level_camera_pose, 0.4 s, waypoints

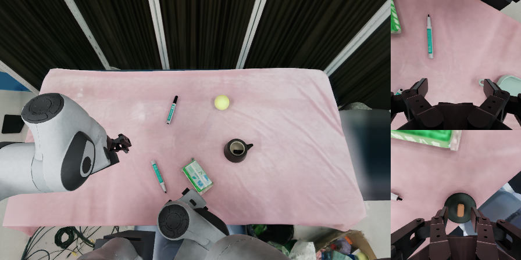R -41 827 -5, 1 100 2, 72 1 -70, 36. L -260 652 172, 1 100 0, -90 0 -43, 85. Camera 881, 1 93 37, 100 -1 0
R490707249501600502572501430036 L435663293501600500410500457085

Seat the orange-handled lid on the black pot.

R490711248500600499570499428036
